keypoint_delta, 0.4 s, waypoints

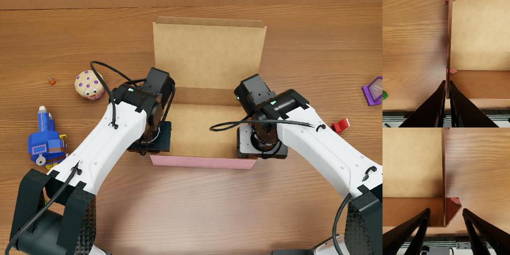R 160 808 242, 1 100 0, 100 -1 -4, 57. L -93 806 253, 0 100 0, 100 0 -5, 5. Camera 902, 0 94 35, 100 0 0

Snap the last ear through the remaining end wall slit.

R499499500518500501480501503 L500500500496500500506501500
